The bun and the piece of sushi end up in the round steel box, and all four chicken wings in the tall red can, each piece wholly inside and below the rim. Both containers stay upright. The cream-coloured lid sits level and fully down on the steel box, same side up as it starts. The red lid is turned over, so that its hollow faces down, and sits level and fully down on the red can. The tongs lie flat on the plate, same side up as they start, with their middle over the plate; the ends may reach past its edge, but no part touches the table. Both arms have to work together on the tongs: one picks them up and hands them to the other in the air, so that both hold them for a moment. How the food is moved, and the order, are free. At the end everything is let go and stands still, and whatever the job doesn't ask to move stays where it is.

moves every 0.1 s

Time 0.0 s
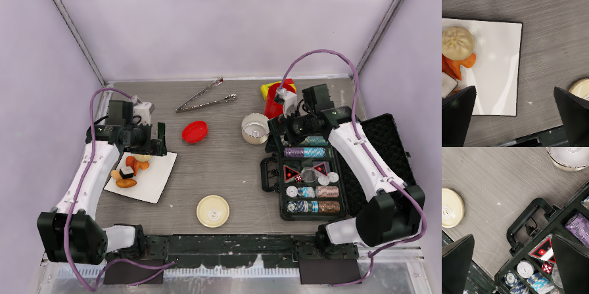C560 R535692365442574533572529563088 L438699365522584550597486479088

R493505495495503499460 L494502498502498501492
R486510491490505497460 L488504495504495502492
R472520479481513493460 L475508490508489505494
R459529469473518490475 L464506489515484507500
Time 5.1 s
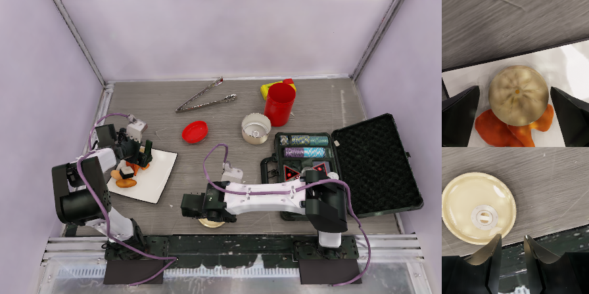C560 R496721320514588546597497475024 L418735381531572562588502453080

L504506493498502498500
L503502497
L502500498
hold
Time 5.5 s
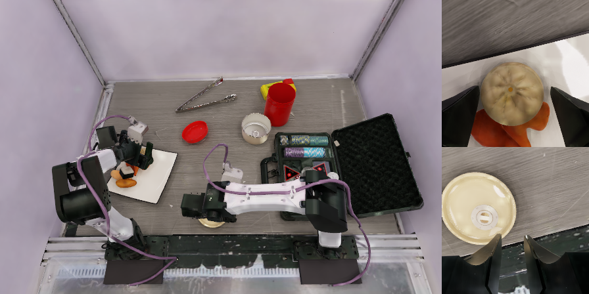C560 R496721320514588546597497475024 L418736380533572561587501451080

hold
hold
L500500500500500500460
L500500500500500500460
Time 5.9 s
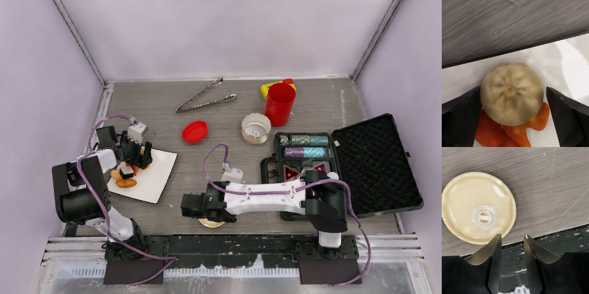C560 R496721320514588546597497475024 L418736380533572561587501451067

L500489500500500500460
L500477500500500500460
L503453503500500500460
L505430508501501501460
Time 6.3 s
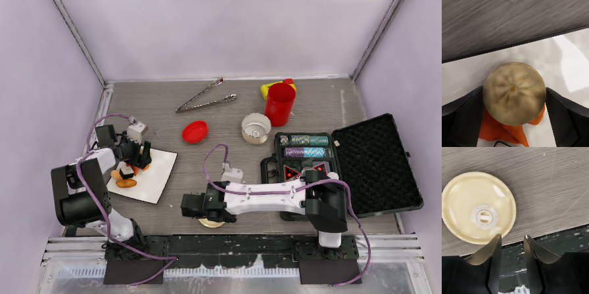C560 R496721320514588546597497475024 L419731379534573559587499451064

L519421524502502502490
L534428531499504502490
L558456535495505502490
L569479536491503502490
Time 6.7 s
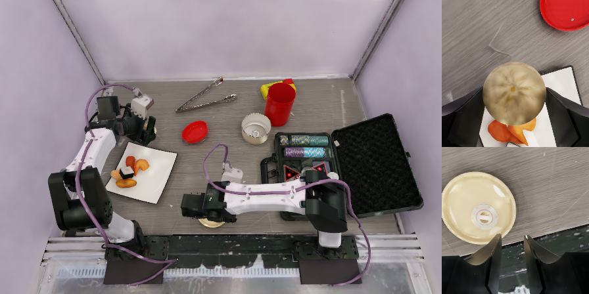C560 R496721320514588546597497475024 L431709391538570560582504443064

L576497534490501502490
L579500533492499502490
L581496530497497502490
L583491528500496502490
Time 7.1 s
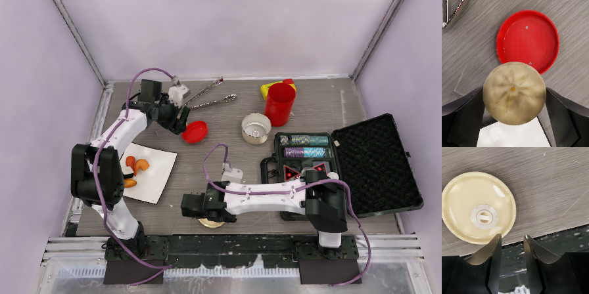C560 R496721320514588546597497475024 L459711399542575550576500435064

L585491521502496501490
L587492517503496500490
L588494508503496499490
L589494505504496499490
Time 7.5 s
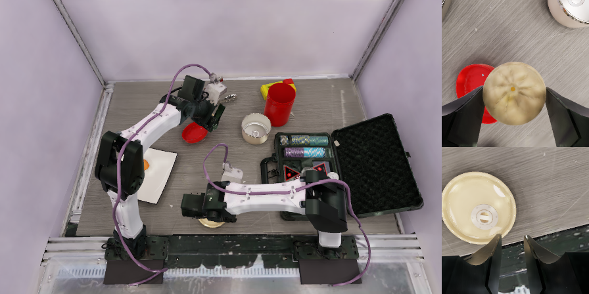C560 R496721320514588546597497475024 L488711401544576548573501431064

L584493499504495498490
L579493496504495497490
L560493495504494497490
L544492498504493498490
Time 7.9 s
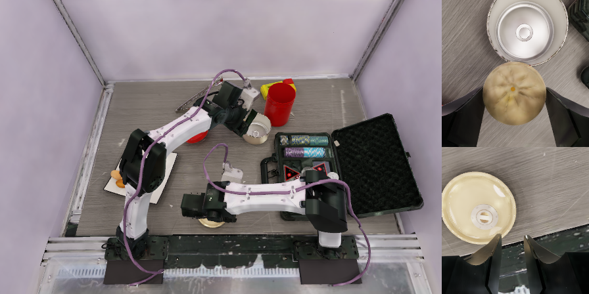C560 R496721320514588546597497475024 L514713396547575546569501428064

L527492501504493498490
L517490506504493498490
L509490509504493498490
L507489510504494498490
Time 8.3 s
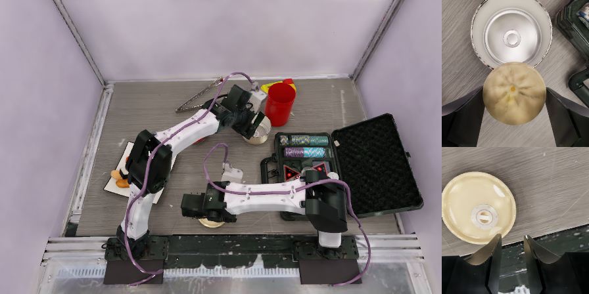C560 R496721320514588546597497475024 L518713394547575547571501430064

L506489510504495498490
L505489509504495498490
L505490509504496498490
L505490508504496498490
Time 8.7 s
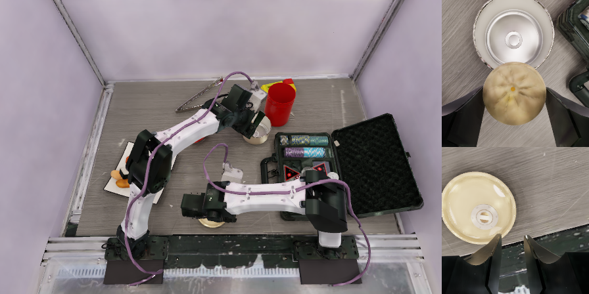C560 R496721320514588546597497475024 L518712395546574549572501431064

L505490507503496498490
L505493506503497499490
L504496503
L502499501
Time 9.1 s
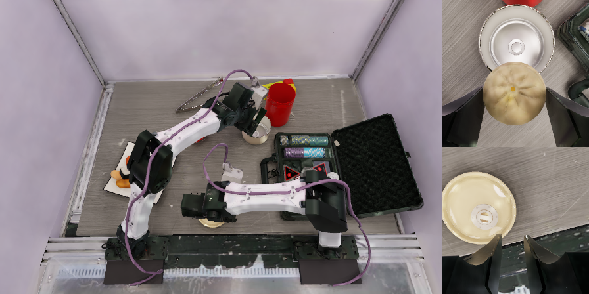C560 R496721320514588546597497475024 L519710397545572552574502433064

hold
hold
hold
L506506507501501499490
L513510514501501498490
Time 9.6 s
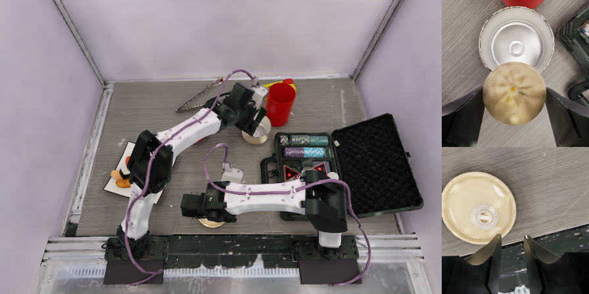C560 R496721320514588546597497475024 L520711398545572553574502433064

L523516524503501497490
L531519531504501495490
L530520530505501495490
L527520527505501495490
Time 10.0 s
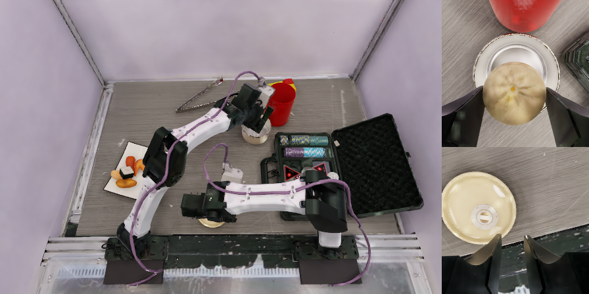C560 R496721320514588546597497475024 L528720406547570554574502433064

L519521519504501496490
L514521513503501496490
L510518509503501497490
L508516507502501497490
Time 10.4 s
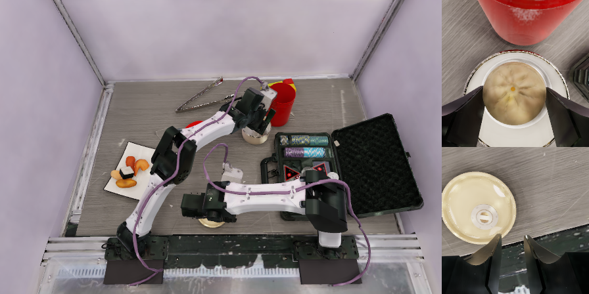C560 R496721320514588546597497475024 L531727410548567556575502433064

L506514505
L504515503
L502511501
L501507500
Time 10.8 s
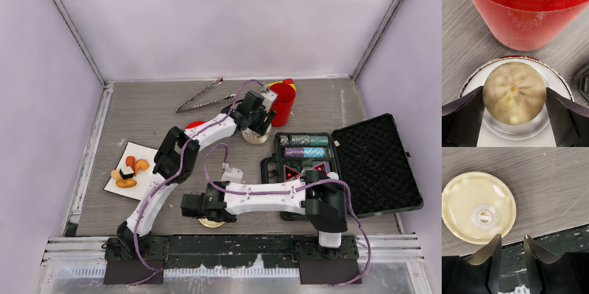C560 R496721320514588546597497475024 L532731411549566557575502433064

L500503499
hold
L500502499500501500514
L500503499500501500508
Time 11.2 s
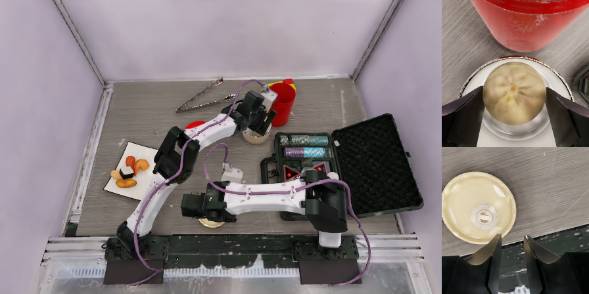C560 R496721320514588546597497475024 L533731412549566557575502433069

L499493498500501500508
L497483496
L494467493
L492451490
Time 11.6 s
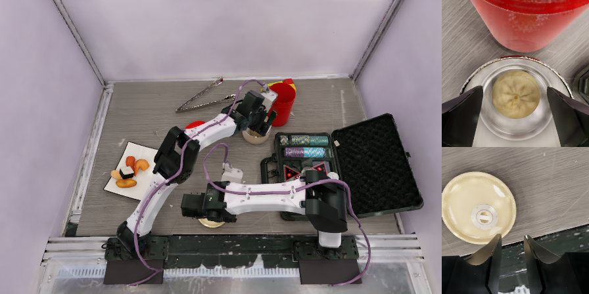C560 R496721320514588546597497475024 L532731411549567557575502433072

L483433482
L475414477
L455412484502499499500
L436424491501498500500
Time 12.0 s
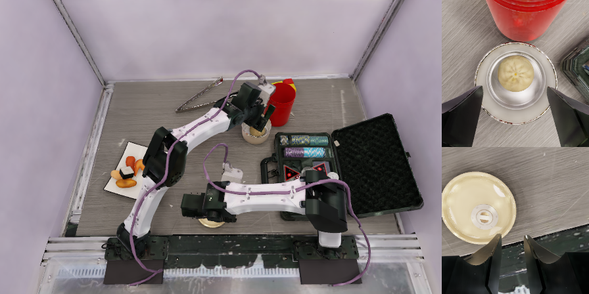C560 R496721320514588546597497475024 L527712407549566557575502434072

L415452503499496503500
L399478511496494506500
L394493508495494508500
L398492501495496507500
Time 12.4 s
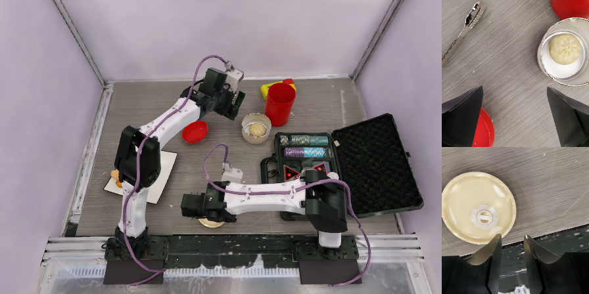C560 R496721320514588546597497475024 L497706413541569560582503442072

L404487490497498505484
L407480485499499504484
L408480478499499503488
L410483473499499502500
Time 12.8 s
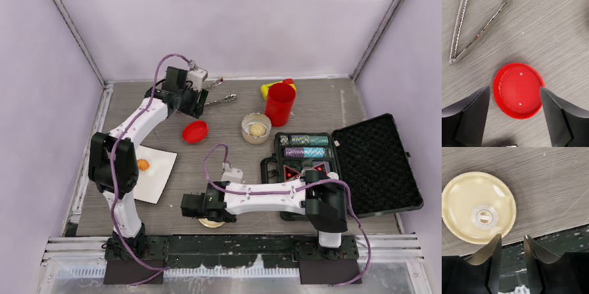C560 R496721320514588546597497475024 L467704411533572561586504449056

L412489464498499502500
L414494457497498502500
L420497449497498501500
L424499444498498501500
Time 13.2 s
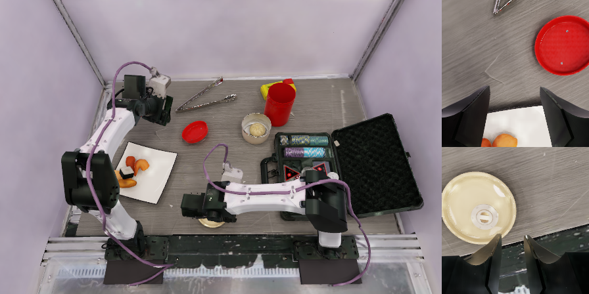C560 R496721320514588546597497475024 L438704402526573563590504458056

L431503436498498500500
L436506431498498499500
L445511425499497498500
L451515421499497498500
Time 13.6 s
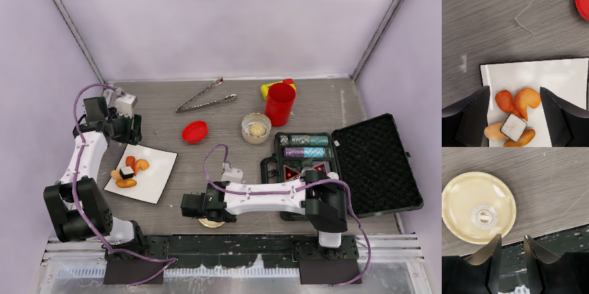C560 R496721320514588546597497475024 L414706382519574565595504468056

L465520422500497497500
L475521427501498497500
L489519441501500497500
L498516454501502496500
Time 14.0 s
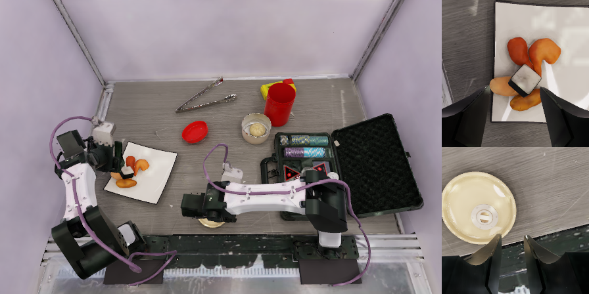C560 R496721320514588546597497475024 L401712362512573568598504479056

L506510470501504496500
L509509478500504496500
L511506485499504496500
L511504488499504497500
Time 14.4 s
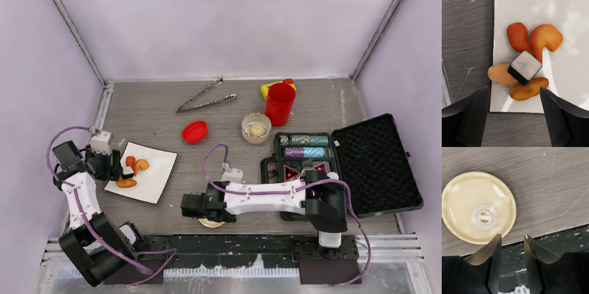C560 R496721320514588546597497475024 L401714357512572569598504479056

L510502490499504497500
L510502491499504497500
L510502491499503496500
L510503491499503496500
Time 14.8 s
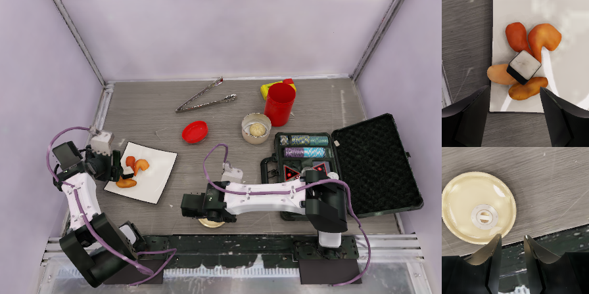C560 R496721320514588546597497475024 L401714357513571569597504478056

L509503492499503496500
L506502494499502498500
L504501497
L502501499
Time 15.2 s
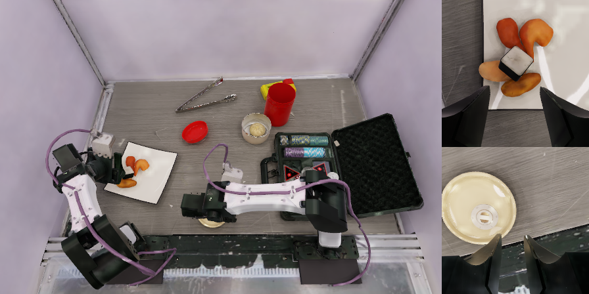C560 R496721320514588546597497475024 L403715355516572568597501476056

hold
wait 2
L500501502497503501500
L500503504495506502500
L501506507489514504500
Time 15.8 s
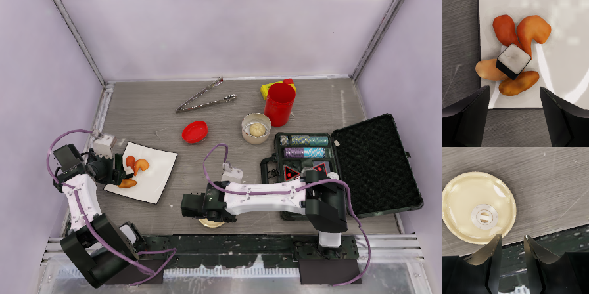C560 R496721320514588546597497475024 L404716354519574565596499473056

L500506511485520507500
L498506514481527511500
L498510512478530513500
L498513509475532514500
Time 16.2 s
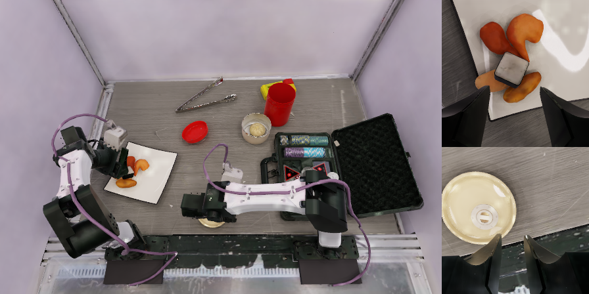C560 R496721320514588546597497475024 L406719360529584545586498449056

L498515506473534515500
L497514503474531514500
L496513500476528513500
L495519494482520511500
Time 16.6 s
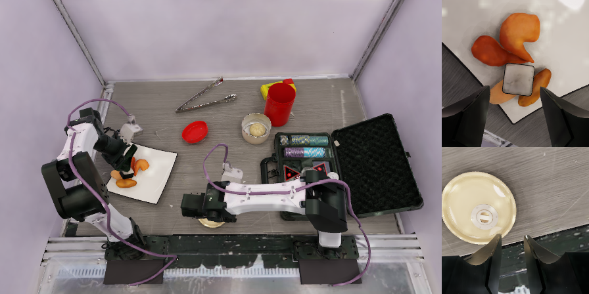C560 R496721320514588546597497475024 L407724364530594517567493426056

L495526491486514508500
L495527489491508506500
L496527490493505505500
L497524492495503504500
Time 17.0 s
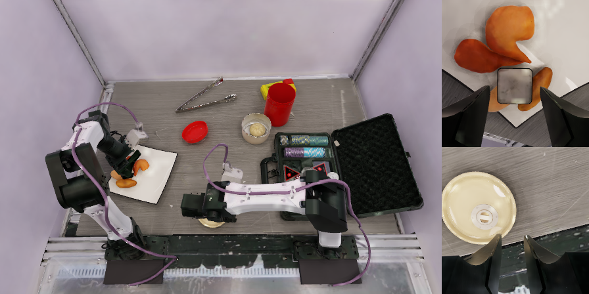C560 R496721320514588546597497475024 L407731361528596507561488422056

L497519497497502504500
L496514499498501503500
L496510499498501503500
L496507498498501503500
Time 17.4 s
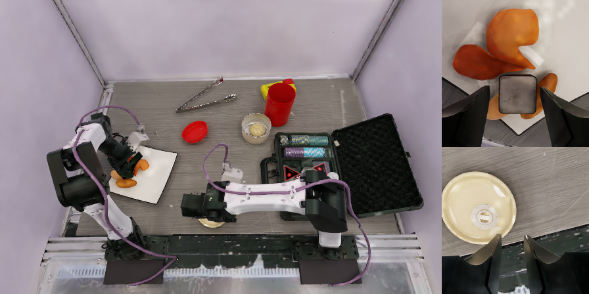C560 R496721320514588546597497475024 L407733362527596508561490421056

L496506497497501503500
L497506496496501503500
L497505496496501503500
L497504496497501502500
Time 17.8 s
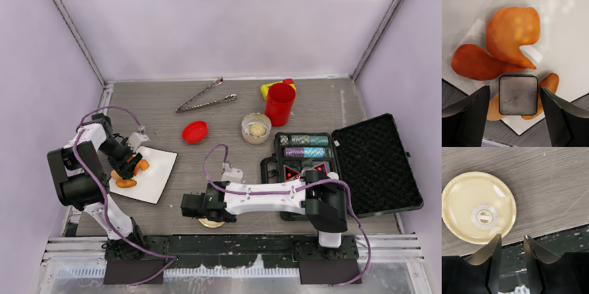C560 R496721320514588546597497475024 L407735361526596507561489421056

L498502498
hold
hold
hold
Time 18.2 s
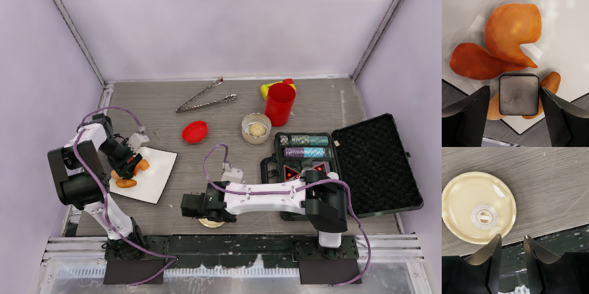C560 R496721320514588546597497475024 L406735361524597506560490421056

hold
hold
L501500500500500500460
L501500500500500500460
L501490500500500500460
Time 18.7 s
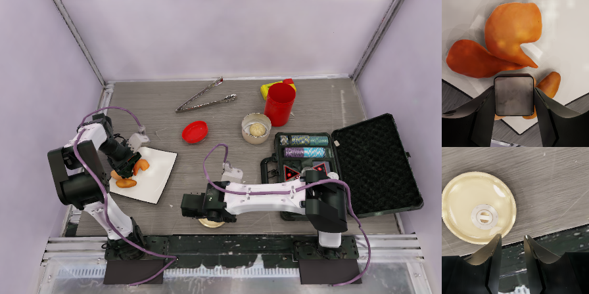C560 R496721320514588546597497475024 L406735361524597506560489421040

L501479500500500500461
L502457503500500500461
L504436510502499501461
L513432524505499503490
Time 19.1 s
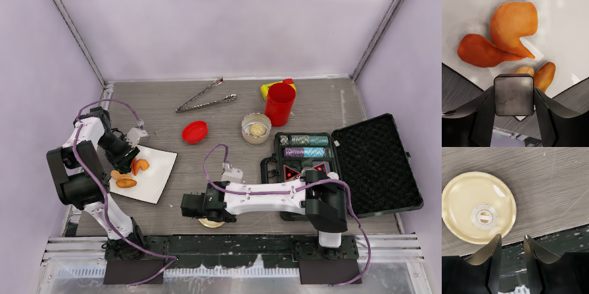C560 R496721320514588546597497475024 L406726364524597505559489420040

L522436531507497504490
L539458541508495505490
L550476551509493505490
L560491557510490503490
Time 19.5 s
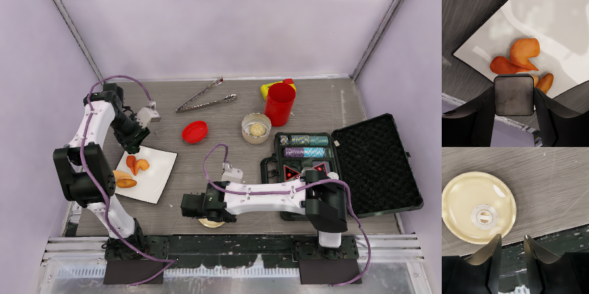C560 R496721320514588546597497475024 L419713376520597512556499417040

L565498561512488501490
L569498561515486499490
L573492560518486497490
L579488556520486494490
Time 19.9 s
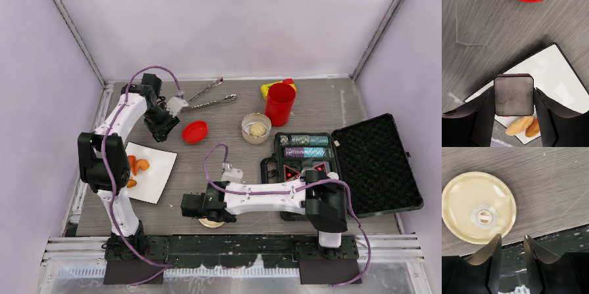C560 R496721320514588546597497475024 L442716390519596520559506420040

L583487552520487491490
L587487545519487489490
L589485541518487487490
L592483534517488485490
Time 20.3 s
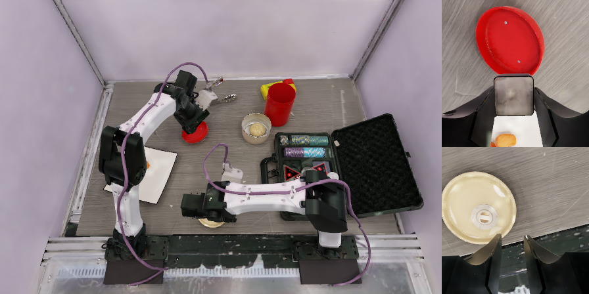C560 R496721320514588546597497475024 L469717398523592532563511423040

L594481528517488482490
L595479521515489480490
L597478516514489479490
L591476512513490479490
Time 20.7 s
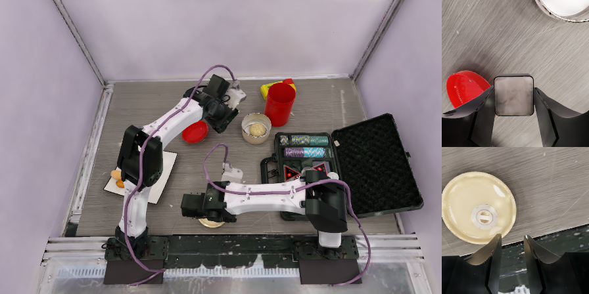C560 R496721320514588546597497475024 L497716399533585541567509426040

L585476509512490479490
L567476508510491481490
L552475511509491483490
L537475513508492485490
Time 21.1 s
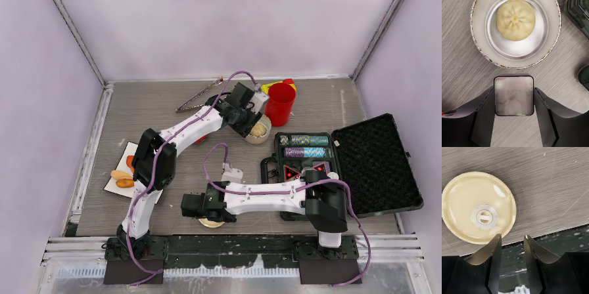C560 R496721320514588546597497475024 L517716395541580544569504428040

L526476516508492487490
L518477516507494489490
L515479516507495491490
L512480516507496492490
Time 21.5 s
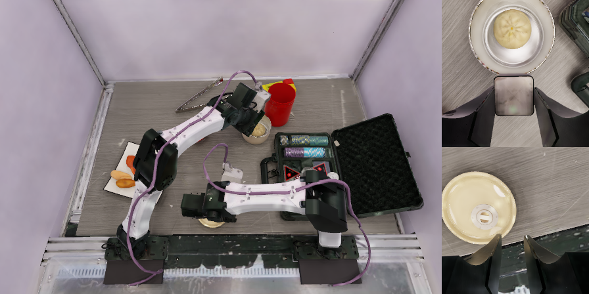C560 R496721320514588546597497475024 L519715395542578546571503430040

L512480515507496492490
L512480515507496492490
L511480514507496492490
L510481513506497493490
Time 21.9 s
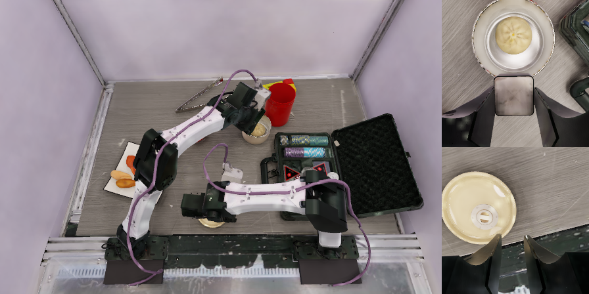C560 R496721320514588546597497475024 L520713397544576549573502432040

L508485510505498495490
L505489506503499497490
L502495502
hold
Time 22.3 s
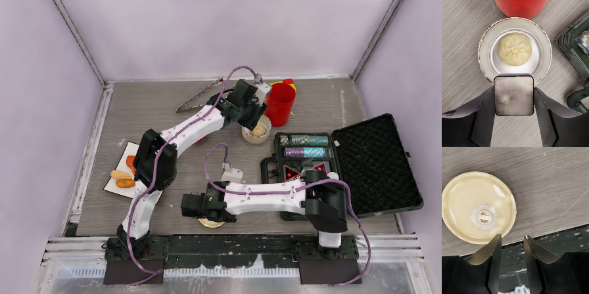C560 R496721320514588546597497475024 L522710400546572552574502433040

L499502498
L499502498
L499502498
L499502498
L499502498
L499502498
L498502498
L498502499
L498501499
R502510504502500499500 L501507502498500502490
R503520509504500499500 L504512505498500502490
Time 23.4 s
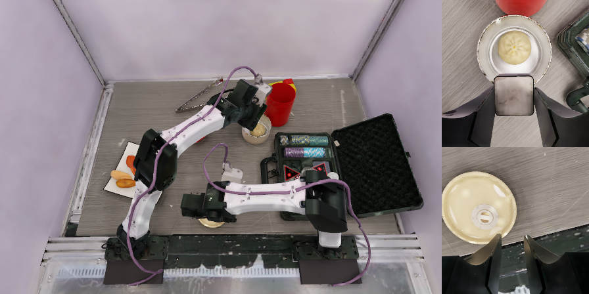C560 R496722320514588546597498475024 L522710400545572552574502433040

R504532511505500499500 L509521509496500503490
R507542512506500497500 L510531510495500505490
R505540511505500497500 L507538507494500505490
R502536511504500498500 L503540503495500505490
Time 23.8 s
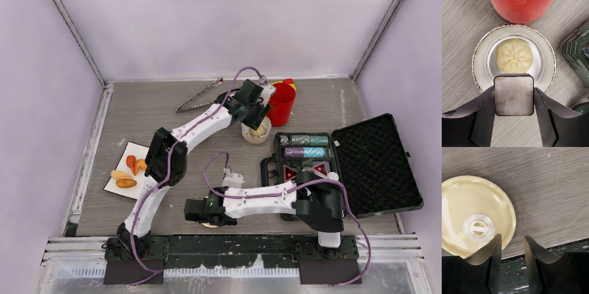C560 R497731321515587547597497476024 L526718403543576549574502433040

R501527510504500499500 L499534499496500504490
R502522509503500499500 L500526499
R504516507503500498500 L500521499
R506512507503500497500 L500520500
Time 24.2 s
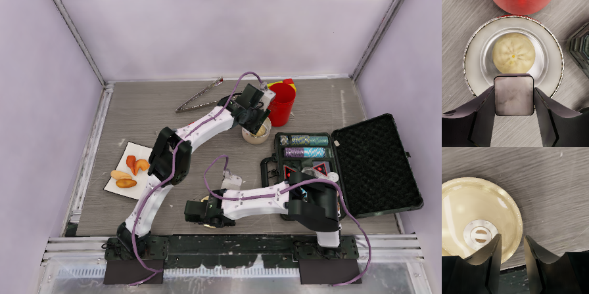C560 R495736321513587548597499476024 L525724403541578547574502433040

R508510506503500497500 L500518500
R509508506503500496500 L500514500
R510508506502500496500 L500512500
R509507506502500496500 L500512500
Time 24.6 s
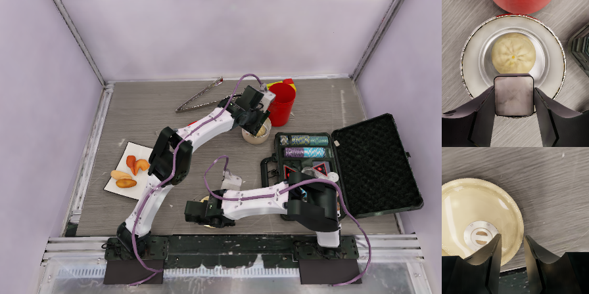C560 R495736322513586549597500476024 L526725403541578547574502433040

R509507505502500496500 L499511499
R506505504502500497500 L499511499
R503503502 L499510499
L500507500
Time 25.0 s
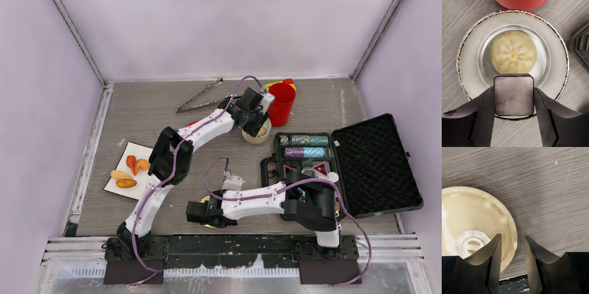C560 R497738323515585550597497476024 L525728403541578547574502433040

L501503501
L501500500
hold
L500498500
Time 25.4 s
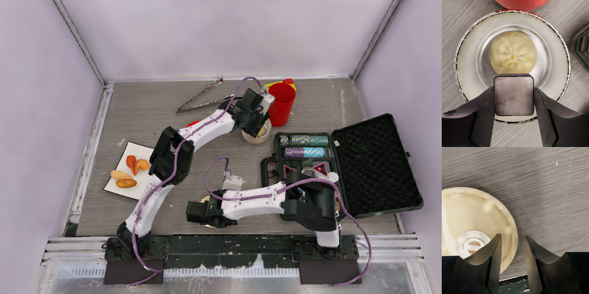C560 R497738323515585551597497476024 L526729403541578547574502433040

hold
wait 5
R500500499499500500476 L499499500500500500514
R500500500499500500476 L499499500500500500510
R500500500499500500485 L499488500500500500510
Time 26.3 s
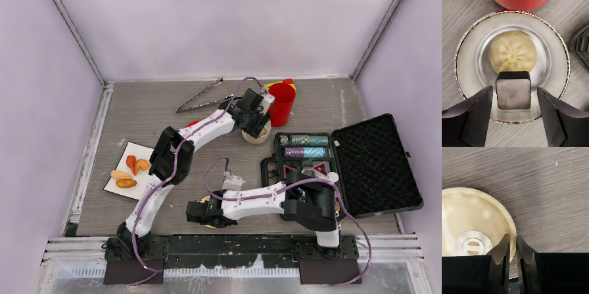C560 R497738323515585551597497476006 L526729403541578547574502433050

R500500500499501500495 L499478500
R500500500499500500495 L494460494
R500500500499500500495 L489443488
L475436481499496499500
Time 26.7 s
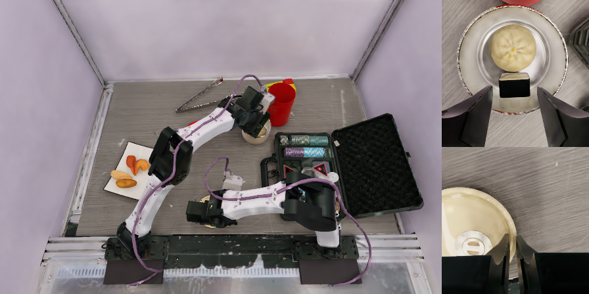C560 R497738323515585550597497476006 L524725401539580545574502433050

L463427477498491499500
L443441480494476499500
L426465483488462501500
R499490498 L409493486483449503500
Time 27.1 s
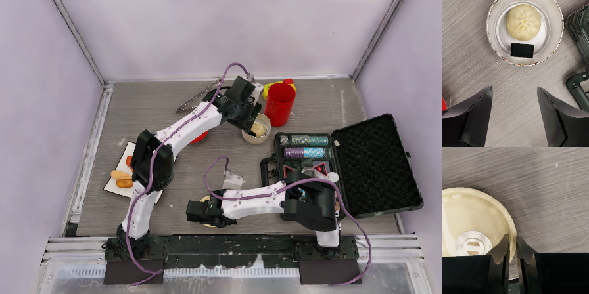C560 R497738323515585550597497476006 L512709395532581549585498447050

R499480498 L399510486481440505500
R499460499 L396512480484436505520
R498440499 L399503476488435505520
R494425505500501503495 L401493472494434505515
